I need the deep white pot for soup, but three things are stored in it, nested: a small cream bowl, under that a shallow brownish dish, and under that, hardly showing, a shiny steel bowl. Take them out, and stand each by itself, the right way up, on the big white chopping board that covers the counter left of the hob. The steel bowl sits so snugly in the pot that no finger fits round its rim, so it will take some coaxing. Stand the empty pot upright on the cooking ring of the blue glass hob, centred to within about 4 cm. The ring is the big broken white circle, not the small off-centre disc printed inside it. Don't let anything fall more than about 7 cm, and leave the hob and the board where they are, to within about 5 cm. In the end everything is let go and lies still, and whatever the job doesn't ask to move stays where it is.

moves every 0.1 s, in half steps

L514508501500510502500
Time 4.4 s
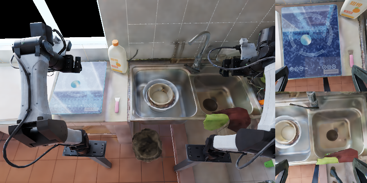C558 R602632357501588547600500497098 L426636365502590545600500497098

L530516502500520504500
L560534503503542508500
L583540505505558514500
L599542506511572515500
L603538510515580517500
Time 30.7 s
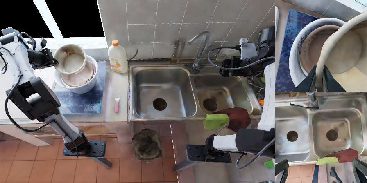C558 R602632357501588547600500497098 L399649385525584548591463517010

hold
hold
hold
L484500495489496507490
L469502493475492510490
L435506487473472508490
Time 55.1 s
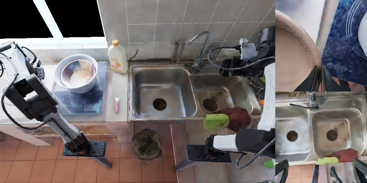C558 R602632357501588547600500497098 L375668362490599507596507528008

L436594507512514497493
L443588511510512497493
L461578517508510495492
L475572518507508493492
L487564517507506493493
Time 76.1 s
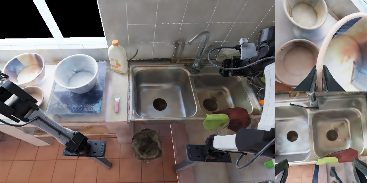C558 R602632357501588547600500497098 L343650362500583556573462556010

L356566434502438498491
L348576438502434504491
L340592435500428504491
L330600432498426504491
L325602426497422506491
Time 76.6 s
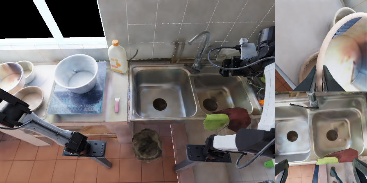C558 R602632357501588547600500497098 L321662351483582555547457577010

L331592426495426508491
L340578429495428510491
L358556437495438514491
L373538446495446516491
L404526458495460516491
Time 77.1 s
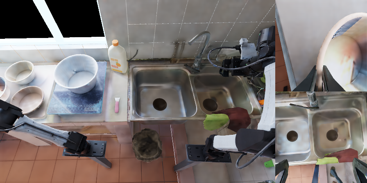C558 R602632357501588547600500497098 L296681339467584543510458590010

L423522468493470515491
L446526474493480511491
L452532480491486511491
L460536479491490509491
L462538481491492509491
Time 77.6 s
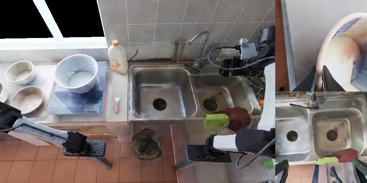C558 R602632357501588547600500497098 L293688338466585540502458591010

L464526481491494511491
L464512481491494513491
L464502481491494515491
L464502481491494515491
L464502481491494515491
L464502481491494515491
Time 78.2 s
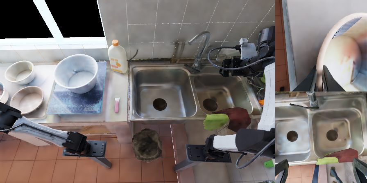C558 R602632357501588547600500497098 L292690337465585539501459591010

L469502485493494513491
L477502488495496510491
L485500491497498506491
L494502497
hold
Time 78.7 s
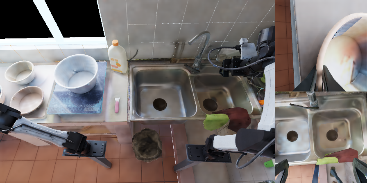C558 R602632357501588547600500497098 L288690335460584535501462592010

L502502504
L504500504
L504500504
L504500504
L504500504
L504500504
L504500504
L504500504
L504502504
L504500504
L504500502
L504502502
L504502502
L504502502
L504502502502500498531
L504502502500500498531
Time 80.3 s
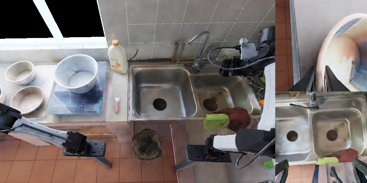C558 R602632357501588547600500497098 L287690335459584536501461592028

L504502500500500498523
L504502498
L504502498
hold
L511478491
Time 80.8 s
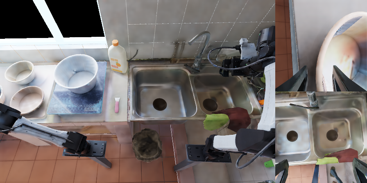C558 R602632357501588547600500497098 L288691335460584536501461592039

L520458480
L536430473
L545396466
L561364463500500504505
L575352464500500504505
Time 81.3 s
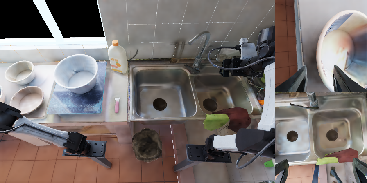C558 R602632357501588547600500497098 L294680332460584536501461592043

L582370469500500502539
L580392473500500498537
L566426476498500494536
L554450479497500492518
L539474483497500492509
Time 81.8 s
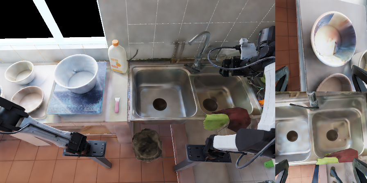C558 R602632357501588547600500497098 L304662329458583536502461592097

L529480486
L521480486
L517478487
L517478487
L515478487
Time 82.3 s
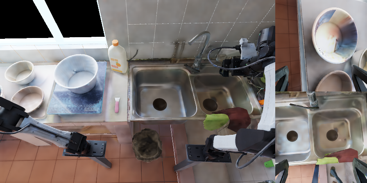C558 R602632357501588547600500497098 L306662329460584536501461592097

L513478489
L509486493
L504496500
hold
L498506502
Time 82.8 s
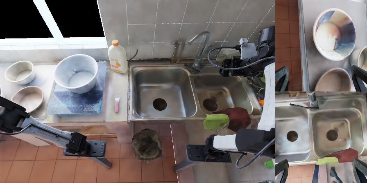C558 R602632357501588547600500497098 L307659327459584536501461592097

L498504502
L498504502
L498504500
L498504502
L498504502
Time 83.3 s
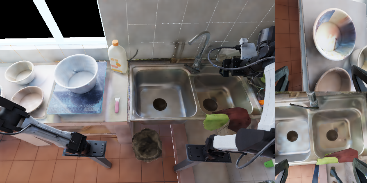C558 R602632357501588547600500497098 L307659327459584536501461592097

L498504502
L498504502
L498504500
L498504500
L498504500
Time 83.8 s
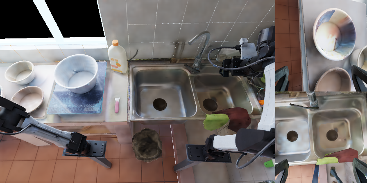C558 R602632357501588547600500497098 L307659327459584536501461592097

L498504500
L498504500
L498504500
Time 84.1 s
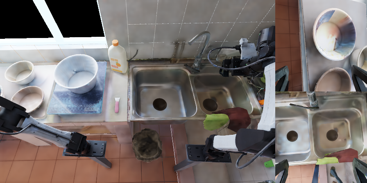C558 R602632357501588547600500497098 L307659327459584536501461592097

L498504500
done
